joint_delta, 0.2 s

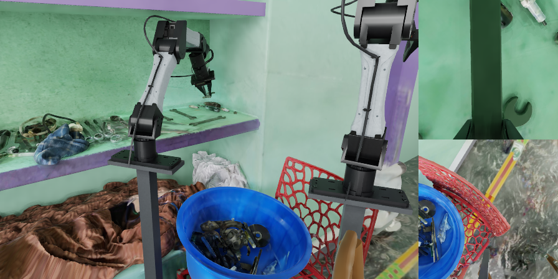R joints -14 78 98 -84 -7 -11, 274 -328 295, 45 1 -89, -2 -100 -2, 98. L joints 4 134 124 -57 9 -16, 549 291 103, 40 -14 -91, 26 -93 26, 18. Camera -714 -176 343, 89 32 -32, 34 -94 0

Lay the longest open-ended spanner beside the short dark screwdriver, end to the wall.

L471557586477402338482
